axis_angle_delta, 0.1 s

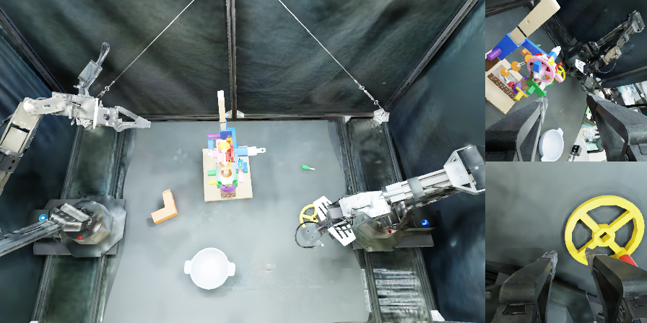R -28 -298 56, 0 0 -100, 87 49 0, 29. L 147 212 420, 11 -90 -41, -55 -40 74, 42. Camera -251 -6 1043, 43 -2 -90, -2 -100 2

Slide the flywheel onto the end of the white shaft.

right position: 0.0 0.0 -0.8; rotation: 0.93 -0.34 0.17 0.2; gripper: 2.8
left position: 0.0 -0.1 0.0; rotation: -0.46 0.44 -0.77 0.3; gripper: 4.3
